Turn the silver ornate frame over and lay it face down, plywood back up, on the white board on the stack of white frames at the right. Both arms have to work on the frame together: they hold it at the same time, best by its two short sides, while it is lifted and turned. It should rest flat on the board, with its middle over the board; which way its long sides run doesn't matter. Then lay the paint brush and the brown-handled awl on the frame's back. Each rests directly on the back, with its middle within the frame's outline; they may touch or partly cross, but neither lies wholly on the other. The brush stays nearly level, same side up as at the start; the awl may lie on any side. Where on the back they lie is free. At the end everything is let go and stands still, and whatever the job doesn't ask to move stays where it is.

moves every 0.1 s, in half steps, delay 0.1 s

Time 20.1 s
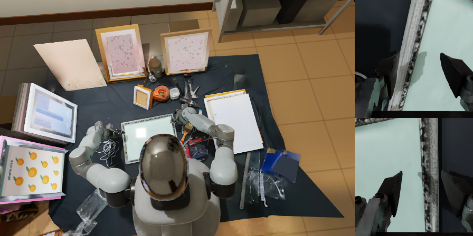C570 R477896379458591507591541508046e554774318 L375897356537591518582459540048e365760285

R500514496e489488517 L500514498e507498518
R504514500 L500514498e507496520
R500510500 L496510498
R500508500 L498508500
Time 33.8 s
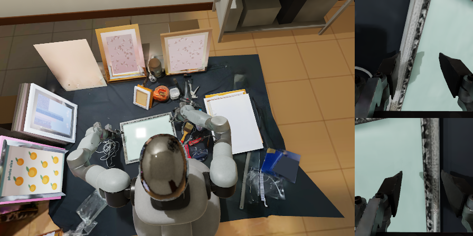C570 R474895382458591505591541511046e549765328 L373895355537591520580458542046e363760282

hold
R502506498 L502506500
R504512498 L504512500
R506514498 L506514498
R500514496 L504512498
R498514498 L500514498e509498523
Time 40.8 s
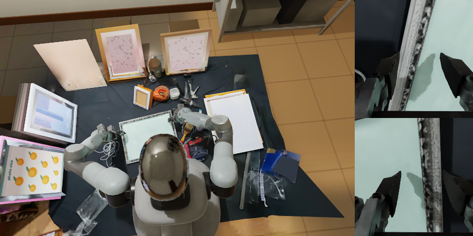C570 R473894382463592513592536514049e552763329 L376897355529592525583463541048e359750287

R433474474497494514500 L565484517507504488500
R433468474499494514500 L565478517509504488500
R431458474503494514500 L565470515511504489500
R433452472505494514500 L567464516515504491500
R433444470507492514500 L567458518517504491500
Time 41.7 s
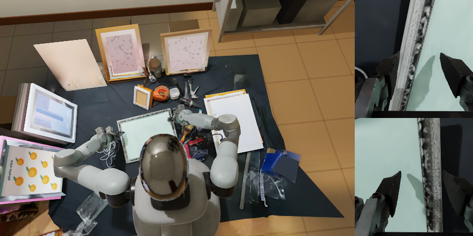C570 R472884383460589523591536519049e561759329 L375888355525588540585461535048e352743279

R438436469507488512500 L569446516523506491500
R438438467505488512500e523498491 L569450514521506491500
R438442469505490514500e521502489 L569452516519506489500
R438452469503492514500 L569462516515508489500
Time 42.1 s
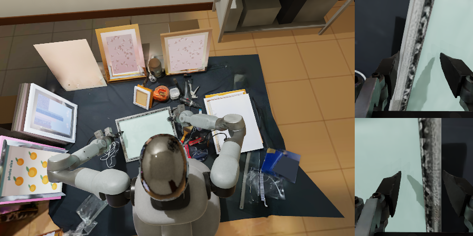C570 R472876382459587528590535525049e567756328 L375881355522583551586459530048e349739274

R438458469501492514500 L569468516513508489500
R437466471499492512500 L569474518509508488500
R437472473497492512500 L569480518507508488500
R437474475497492512500 L569482518505508488500
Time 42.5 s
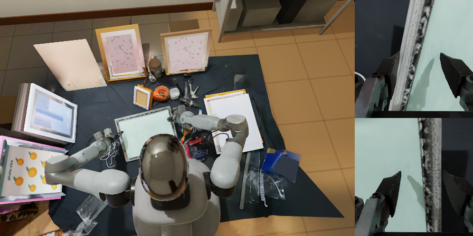C570 R472873382458586529590535526049e570755327 L375878355521581555587459527048e348737272

R437476475497492512500 L569482518505508488500
R437476473497492512500 L569484516505508488500
R437476473497492512500 L569484518505508488500
R437476473497492514500 L569484518505508486500
R437476473497492514500 L569484516503508486500
R437470473499492512500 L569478516507508488500
R437462471501490512500 L567470518511508491500
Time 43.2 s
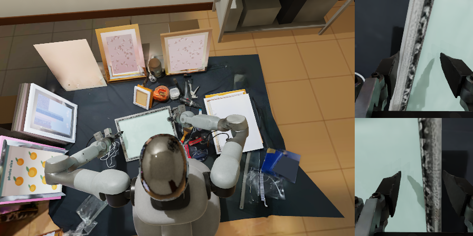C570 R472873382458586530590535526050e571755327 L376878355522581555587458527048e348737271

R438450469503490514500 L567460516517508491507
R438444469505488514500 L569456514521508491500
R438434467509486513500 L569446512524508491500
R440426467513484513500 L569440512528508494500
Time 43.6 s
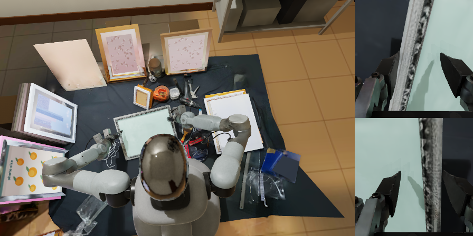C570 R472868382457584533589534530050e573753327 L375872356519575563588458523048e347735269

R442424463513482513500 L570438510530510494500
R446426463513480511500 L570440508530512494500
R446428463516478509500e523492491 L566442508530512496500
R448430465518476509500e523494489 L564444507530512496500
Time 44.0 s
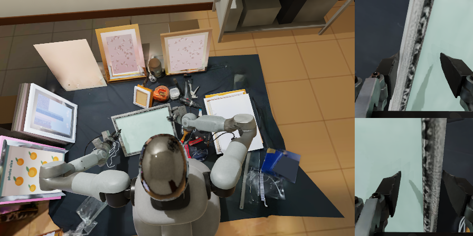C570 R472857382454580539586529541050e579749326 L375863357517563576590459514048e346734265

R450436463520478509500 L562448505528512496500
R452440463520476509500 L560452505528512497500e503518482
R454448463520478509500 L558456505528512497500e505524482
R454450465522478509500 L554456507528512497500
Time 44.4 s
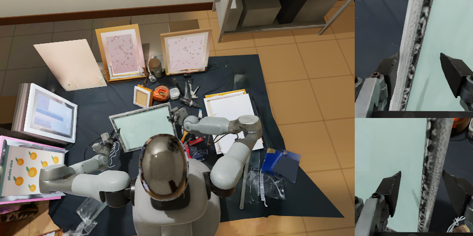C570 R473849381451574546582520554050e584746324 L375855356516548586592461505048e346735262

R456456464524478507500 L550460511526512497500
R460458466524480505500 L551462511526512497500
R460458468522482505500 L548460509526512497500
R458456468522480505500 L542458508528510499500
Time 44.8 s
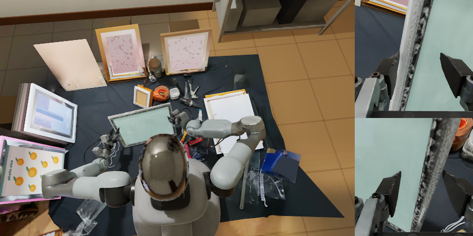C570 R474844380448566554577508564050e587745322 L375849357516534592593464497048e348740255

R458454468524480505500 L540458508528508499500e534562418
R460454470524482505500e507510488 L538460506528508499500
R458456468524484505500e505514488 L536460504528510501500
R458458468526486505500 L532462504528510503500
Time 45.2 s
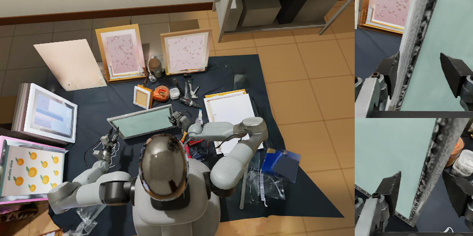C570 R475839380446557562572493569050e589745320 L376843358517519597594468490048e354752239

R458464470526486505500 L532468502528508503500
R458472468524486505500 L532474502530508504500e585586444
R458480470526488507500 L530482502530508504500e602598459
R456486470526490509500 L528490501528506503500
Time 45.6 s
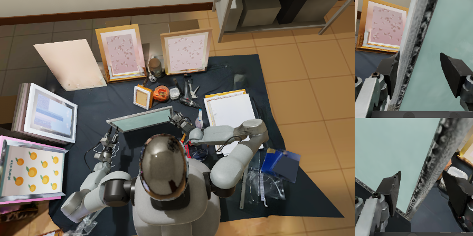C570 R475835380445545570569478569049e589747319 L376838358518501598595475483048e368766229

R454500469520490509500 L528504501524506503500
R455508472516490509500 L530512506520508503500e597576521
R455502476508490508500e482530493 L530506506510508503500
R455500476502490506500e488522495 L530508506504506500500
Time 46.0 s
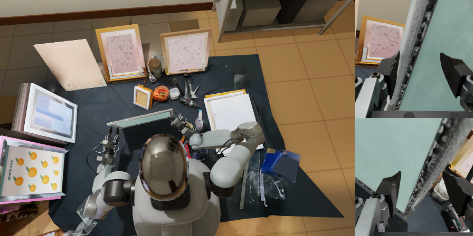C570 R475837379444534575569470566049e587752317 L376840358518488598596480480048e386782229

R455496480500490506500 L532506506504508500500e536524510
R459498482500492506500 L536508506504508500500e545528512
R457494480500492506500 L534502506502508500500
R455492480500492508500 L532502508502508500500
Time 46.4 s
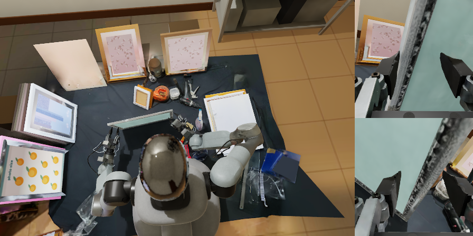C570 R475840378444534575569470566049e586755316 L375843357517488598596480481048e392786230

R457494482500492508500 L536504508504508500500e533520516
R459498482502492506500 L538508506504508500500e541524518
R459492482502490506500 L536502506502508498500
R455486480500490508500 L532498508502510500500
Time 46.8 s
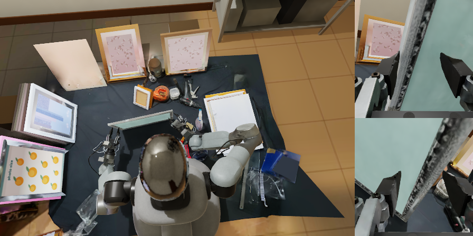C570 R475842378444534575569469565049e585756316 L375844358517487598596480481048e397788232

R457484480500490508500 L534498506502510500500e512506505
R457484480500492506500 L536498504500508500500e514506503
R459484480500492506500 L536498504500508500500
R459484480500492506500 L536496504502508500500
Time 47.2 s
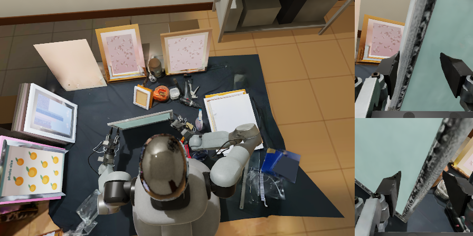C570 R475843378443534575569470566049e585756316 L375844358517488598596480481048e398789233

R457482480500492506500 L536498506502508500500
R457482480500492506500 L536498506502510500500
R457482480500492508500 L536498506502510500500
R457482480500490508500 L536498504502508500500
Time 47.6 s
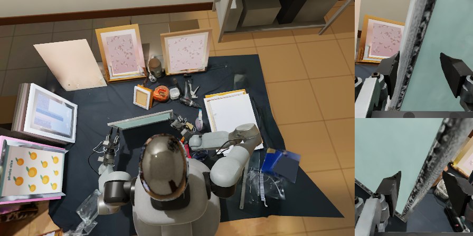C570 R475843378444534575569469566049e585756316 L375844358517487598596480481048e398789233

R457482480500490508500 L536498504500508500500
R459484480500492506500 L536498504500508498500
R459484480500492506500 L538496506502510498500
R459484480500492506500 L538498506502510500500
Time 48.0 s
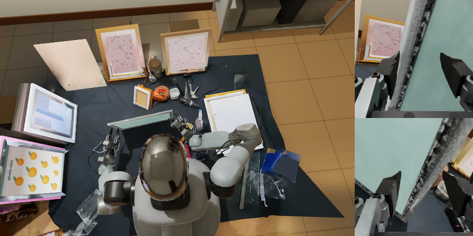C570 R475843378443534575569470566049e585756316 L375844358516487598596480481048e398789233

R459484480500492506500 L538498506502510500500
R459484480500492506500 L538498504502510500500
R459482480500492506500 L538498504502508500500
R459482480500492508500 L538498504500508500500
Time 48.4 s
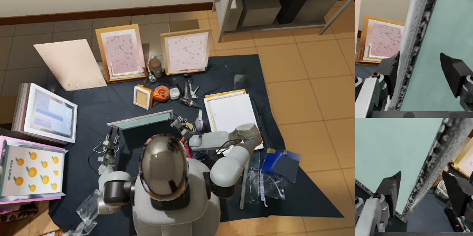C570 R475843378443534575569469566049e585756316 L375844358517487598596480481048e398789233

R459482480500492508500 L536498506500508500500
R459484480500492508500 L538498506502510500500
R459484480500492506500 L538498506502510500500
R459484480500492506500 L538498504502510500500
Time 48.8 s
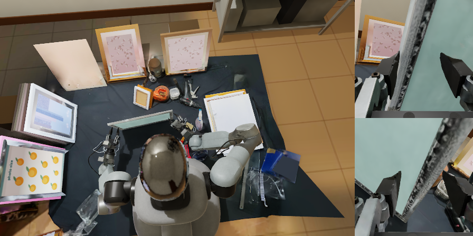C570 R475843378443534575569470566049e585756316 L375844358516487598596480481048e398789233

R459484480500492506500 L538498504500510500500
R459482480500492506500 L538498504500510500500
R459482480500492506500 L536498504502510500500
R459482480500490506500 L536498506502508500500
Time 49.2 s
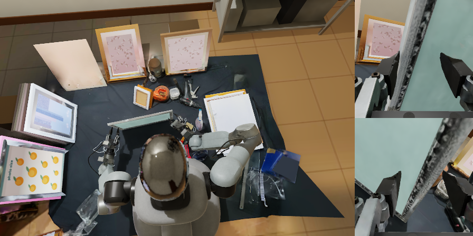C570 R475843378444534575569470566049e585756316 L375844358517487598596480481048e398789233

R459482480500490506500 L536498506500508500500
R459484480500492506500 L538498506500508500500
R461484480500492506500 L538498504502510500500
R459484480500492506500 L538498504502510500500
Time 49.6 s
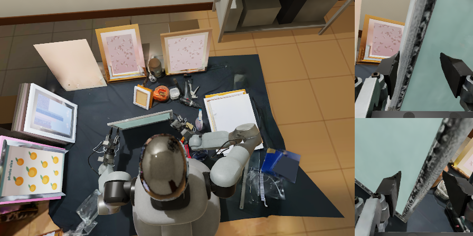C570 R475843378443534575569469566049e585756316 L375844358516488598596480481048e398789233

R459484480500492508500 L538498504502510500500
R459484480500492508500 L538498506502510500500
R459484480500492506500 L538498506502510500500
R459482480500492506500 L538498506500508500500
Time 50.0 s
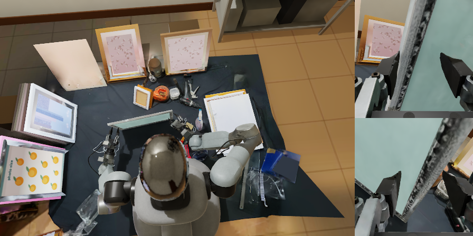C570 R475843378443534575569470566049e585756316 L375844358517487598596481481048e398789233

R459484480500492506500 L538498504500508500500
R459484480500492506500 L538496504502510498500
R459482480500492506500 L538498504502510498500
R467486484500492506500 L530498506502508500500
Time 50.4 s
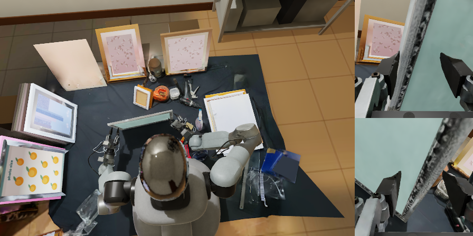C570 R475843378443534575569469566049e585756316 L375844358517487598596480481048e398789233

R475488487500494504500 L522498503500506500500
R485492489 L516500503500504500500
R492494494500498502500 L510500501e526512505
R498498498 L502500500500502500500e530514508
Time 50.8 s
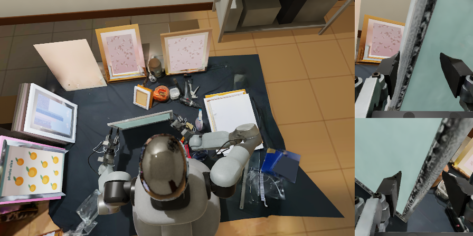C570 R475843378443534575569470566048e585756316 L375844357517487598596480480048e398789233

R506500500502502500500 L494500500500498500500
R506500504502500500514 L494498504500502504514
R506500506500500500505 L492496506498508508506
R508480508494488492511 L495490510495518516500
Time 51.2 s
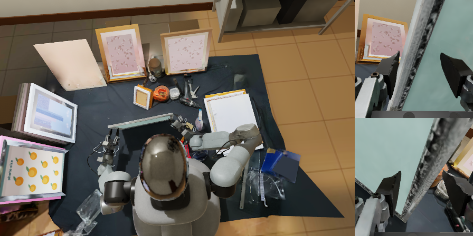C570 R475843378443533575569470566052e586755316 L374845357519489598596482479052e400790234

R507460510491478481506 L501484510493526522500e467490512
R505444510493474480505 L503482510491530524500e465488514
R496448500491472481500e536432506 L497478512493528524500
R494456496491472479500e530438504 L497478512495528524500
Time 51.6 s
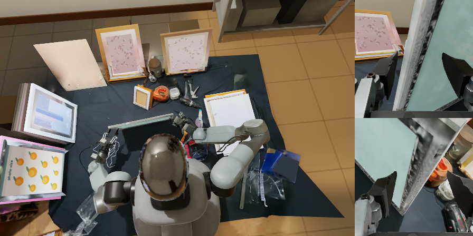C570 R476837378437546563553467578060e591744318 L374844358538499593592494462053e393787236

R496456500491474479500 L503480512493528524500
R492460498491472479500 L507484510493528524500
R492466496491472479500 L507482510493530524500
R490474493491472479500 L507482510493530524500
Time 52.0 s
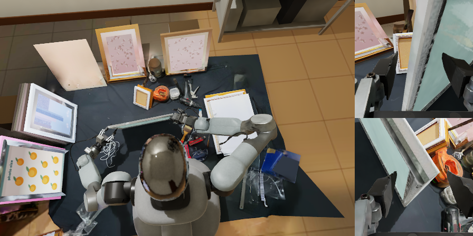C570 R475830377434560545530467589060e595732321 L375841359554513583583506445053e382782239

R488478491491472479500 L507482510493528524500
R463482486493472480500 L509484511493528522500
R441486485493474480500 L509484511493528522500
R451490487495484488500e462496532 L505486510495518514500
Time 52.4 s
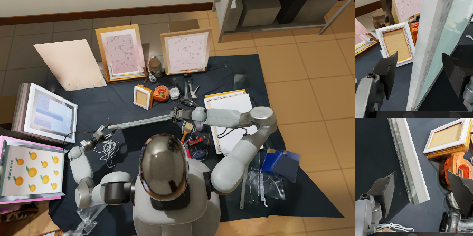C570 R470827373437572527507470595060e591724327 L376839359567528569568515428053e374777243

R452490495497486490500e460504528 L506488508497516514500
R445498489495484488500 L510492503493522518500
R440492491497486490500 L508488506495518514500e463466518
R442496495497488490500 L507484510497518514500e463464522
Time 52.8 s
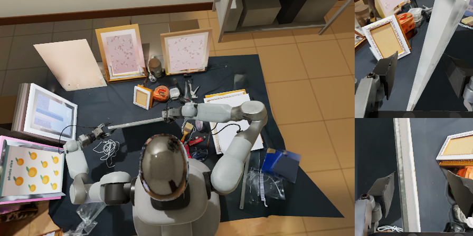C570 R460826370441579517493474596060e580723334 L376838360571538558556518419053e369773248

R438502495497486490500 L510494505493522518500
R440498499498488492500 L510490507495518516500
R456506506498492494500 L508492502497516512489
R464516504498496496500 L508496496495516512489e475470515
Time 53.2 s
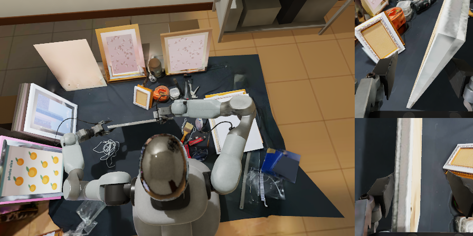C570 R449826368445583510483478596060e569722341 L377836360573548548544521412051e363767252

R468518504500496498500 L506494498497514510492e473466513
R474516501 L506496498498510508500
R478512501500498498500 L510500499498508506500
R484510501e474494509 L506498500498506506500
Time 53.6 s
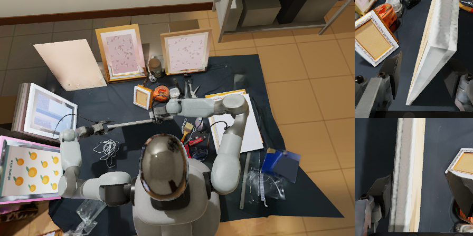C570 R443829368446584508480479596060e562723343 L378836360574554541535521409043e359762254

R492504502500500498460e482488507 L506496496495516512489e481472517
R500500506500500498460 L509494490493526520489e475462527
R500498506500500500460 L508492492495518514480
R500500504500500500466 L511498489498506504485
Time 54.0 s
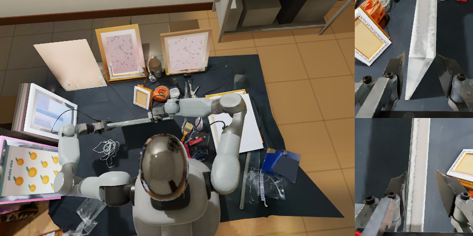C570 R442830368447585507480480596028e559722344 L378835358572562531523520405032e356758257

R498500502500500500478 L507504488500502500490
R498502496500500500482 L505504490500500500476e488480495
R498502494500500500482 L504502494500500500478e486478497
R498502492498498500483e494490504 L505506490498502502484
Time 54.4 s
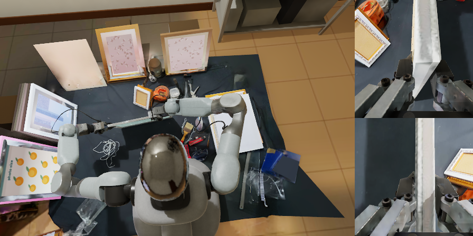C570 R442830369447584508480478596017e559722344 L379835358572562531522521405016e355755256

R500502492e494490504 L504506494498502502484
R500502492 L504506494498502500484
R500502492 L504506494
R500502492 L504506494
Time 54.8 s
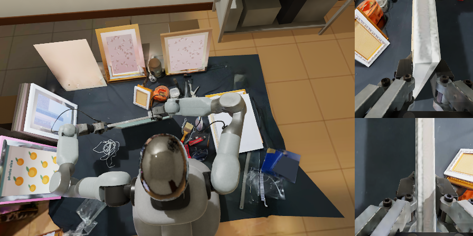C570 R442830369447584508480478596017e559721345 L379835357572562530522521405016e353753256

R500502492 L504506494
R500502494 L504504496
R500502494 L504504496
R509486478506500500490 L511488483504502502490
R516472463512502503490 L520472471512502503490
R531444442522504505490 L534444458524504505490
R539420438534504508490 L542418458534506506490
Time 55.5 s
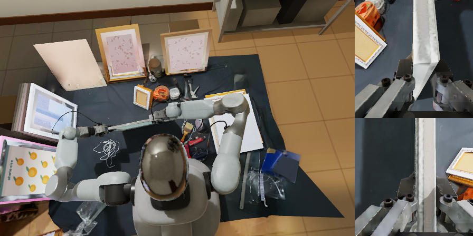C570 R445828363447584513481474595016e563720343 L382833352571562532520525405016e351747250

R551416439538504510490 L554412463538508506490
R561426443538504510490e570468468 L564422469540508506490
R564442457536504508490e556468473 L567436480536506506490e499446442
R564454469534504504490 L567446488534504506490e527526413
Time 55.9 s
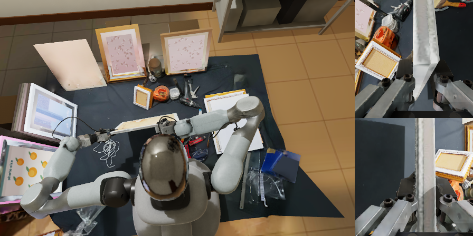C570 R455814351443575534486450586016e578717337 L392819344570556544514549414016e345725237

R547464484528504505490 L550454497528502501490
R549466489528504505490 L552456503528502501490
R559466489532504506490e529484482 L560454503534502502490
R555472489528504505490e517478489 L556460501530502502490
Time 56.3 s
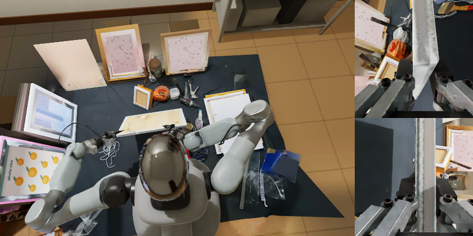C570 R466809346442565549489434575016e586716332 L403813340569550552510565425016e351732223

R557476491528504505490 L560464505528502501490
R562478495532504506490 L566464508532502502490
R560482493528504505490 L564470505530502500490
R562490493528504505490e521508481 L566478506528504499490
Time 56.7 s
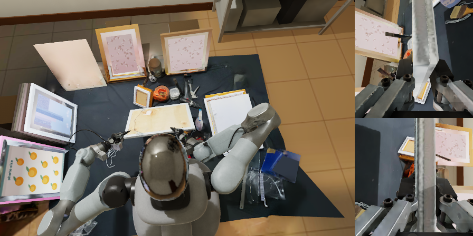C570 R478806343442554561492421561016e591716328 L415810339569541560507578438016e359741212

R568492496530506506490e517514483 L570478508530504500490e523530487
R568494494530504504490 L570480506528504499490e514518495
R568496494528504503490 L572484504528504499490
R572498498530506504490 L574486506528504499490
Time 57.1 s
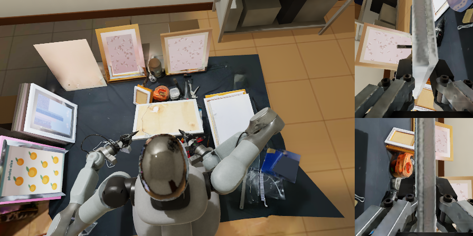C570 R492806339442541571495412547016e596720323 L428809339570531564504588453016e365748209

R574500498530506504490 L576486506528504499490e514528507
R546496502522504503490 L548482507518502497490e479494523
R546496502520504503490e541516446 L550486505516504497490
R562496505524504503490e552514427 L564486507522506497490
